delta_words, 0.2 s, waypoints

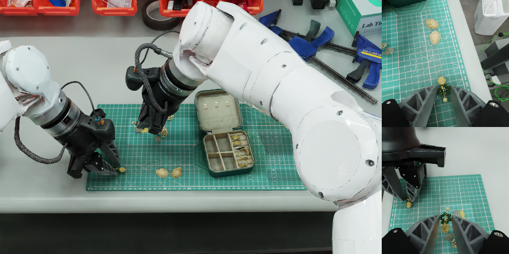R -95 773 554, -50 87 4, 9 1 100, 16. L -156 825 478, 46 88 -10, -22 0 -98, 17. Camera 850, 0 82 57, 100 0 0

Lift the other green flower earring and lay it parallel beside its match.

R right 1 down 7 near 7 ccw 6 close 3 L left 2 down 7 near 1 tipaway 0 close 4
